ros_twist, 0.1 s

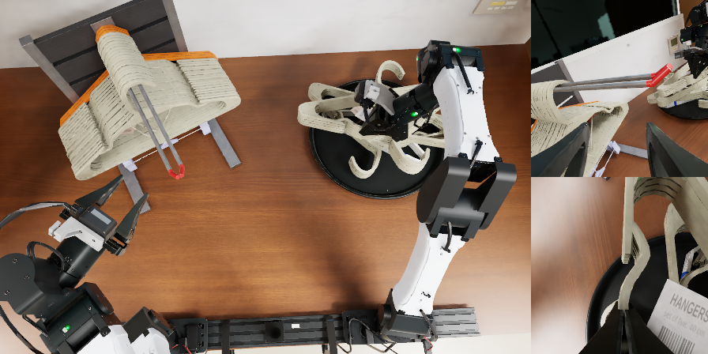R 410 -222 172, -1 60 -80, 94 -27 -21, 4. L 227 224 350, 81 -59 0, -56 -77 -30, 46. Camera 24 13 900, 36 -1 -93, -5 -100 -1

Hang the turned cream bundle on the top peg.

right_twist: {linear: {x: -0.039, y: 0.097, z: 0.077}, angular: {x: 0.19, y: 0.35, z: -0.39}}
right_gripper: {position: 0.000}
left_twist: {linear: {x: 0.000, y: -0.075, z: -0.058}, angular: {x: 0.37, y: -0.40, z: -0.28}}
left_gripper: {position: 0.046}
